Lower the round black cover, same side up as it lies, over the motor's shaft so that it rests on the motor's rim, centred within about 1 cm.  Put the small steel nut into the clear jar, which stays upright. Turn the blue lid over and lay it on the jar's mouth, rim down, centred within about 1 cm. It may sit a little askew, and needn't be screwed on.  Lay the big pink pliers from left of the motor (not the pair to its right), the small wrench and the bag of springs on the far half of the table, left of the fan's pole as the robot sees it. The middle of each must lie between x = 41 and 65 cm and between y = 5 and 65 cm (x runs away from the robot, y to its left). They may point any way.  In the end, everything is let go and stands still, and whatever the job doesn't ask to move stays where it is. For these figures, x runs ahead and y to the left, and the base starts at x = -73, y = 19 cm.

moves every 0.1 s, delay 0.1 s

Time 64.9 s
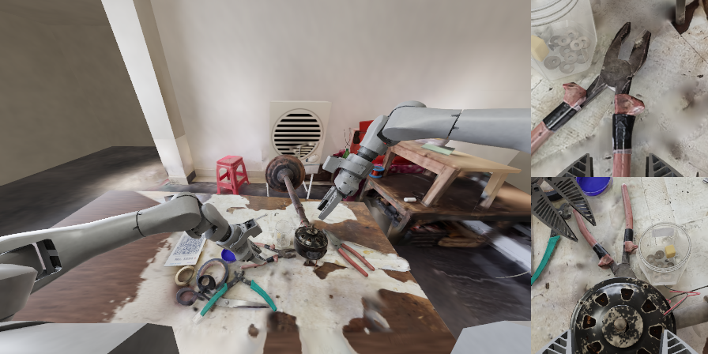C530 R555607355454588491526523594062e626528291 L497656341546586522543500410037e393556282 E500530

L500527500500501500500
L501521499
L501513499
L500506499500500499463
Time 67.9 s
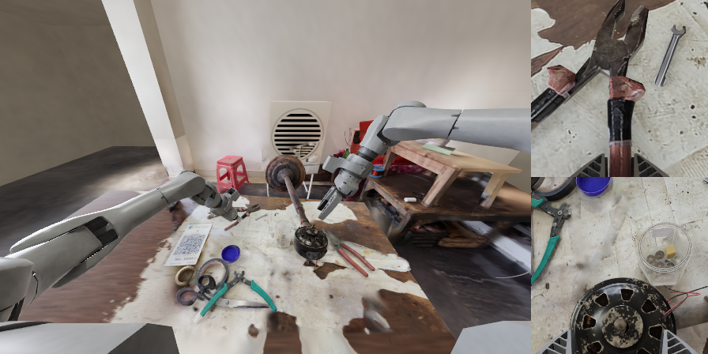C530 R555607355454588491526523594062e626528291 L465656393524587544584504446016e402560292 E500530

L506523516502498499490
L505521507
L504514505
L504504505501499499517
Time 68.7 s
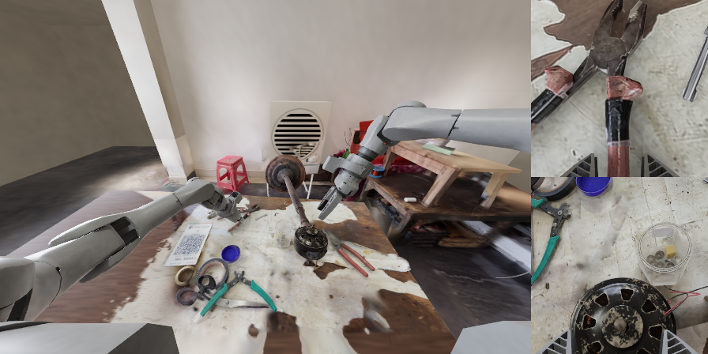C530 R555607355454588491526523594062e626528291 L466666401521586546588505452031e410564297 E500530

L502497503
L502498502
L501499501
hold
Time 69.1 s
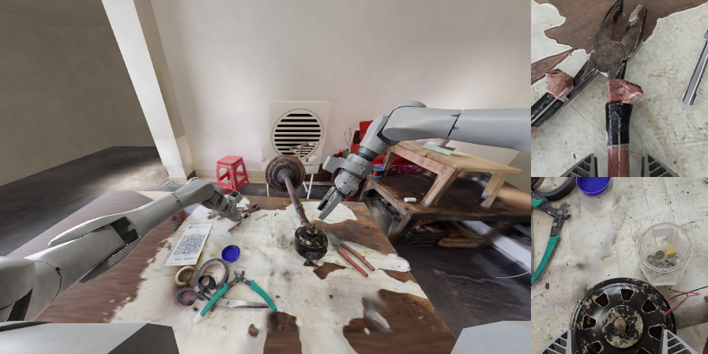C530 R555607355454588491526523594062e626528291 L466666402521586547588505452031e409564297 E500530

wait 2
L500492498
L499485496
L494476484499501500513
L492470474498502501513
L488482454497504502540
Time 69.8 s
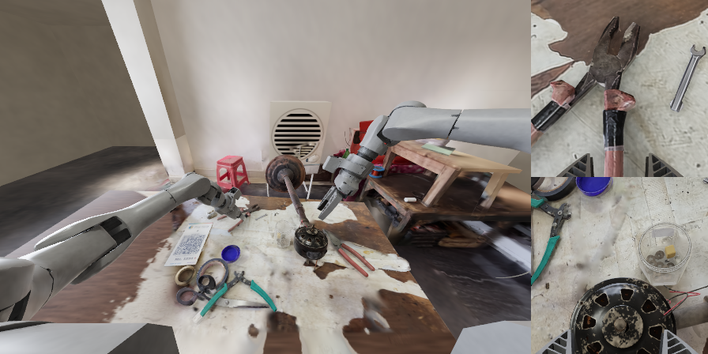C530 R555607355454588491526523594062e626528291 L466657399522585547587504452039e405562293 E500530

L488496438496507502540
L486503426494508502540e466480465
L487499423494508502528e467471465
L485492435496507502516
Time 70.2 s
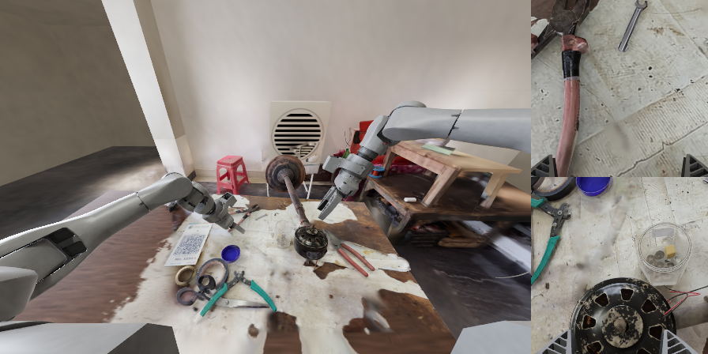C530 R555607355454588491526523594062e626528291 L464652374526588539582501443094e394557282 E500530

L488491440496506502506
L493503456497504502500
L494516472498502502500
L497518486
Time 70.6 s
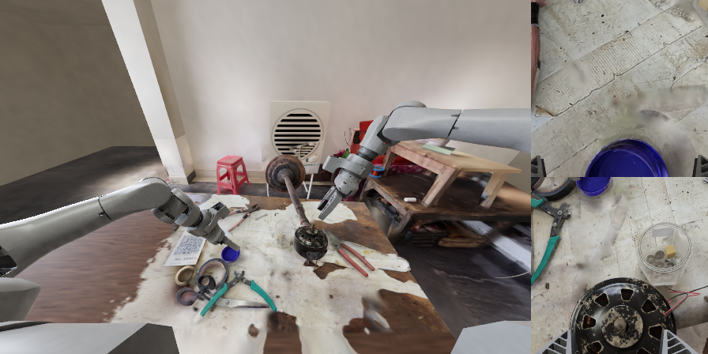C530 R555607355454588491526523594062e626528291 L462650355528590534578500437104e386549271 E500530

L498516494
L500508498
L500503498
hold
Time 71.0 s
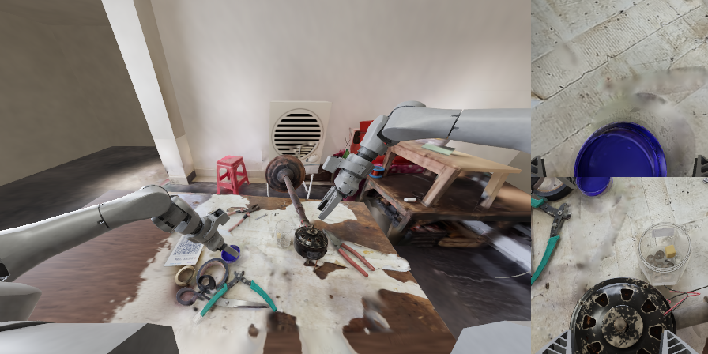C530 R555607355454588491526523594062e626528291 L461655352527590533577500437104e386549270 E500530

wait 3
L500506499
L500512499
L500522499
L501528499
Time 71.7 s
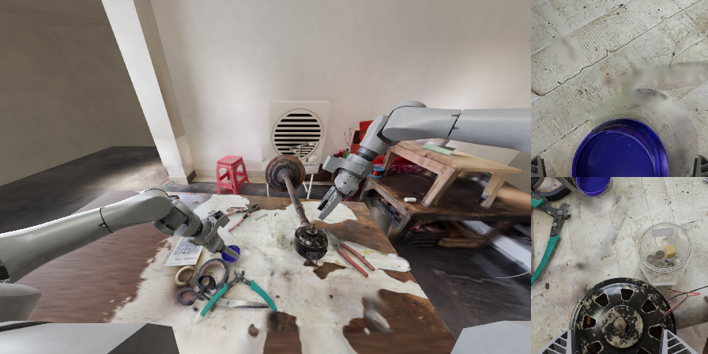C530 R555607355454588491526523594062e626528291 L461657351527590533577500437104e386550270 E500530

L502522498
L502514499
L501506500500500499495
L500502499500501500495
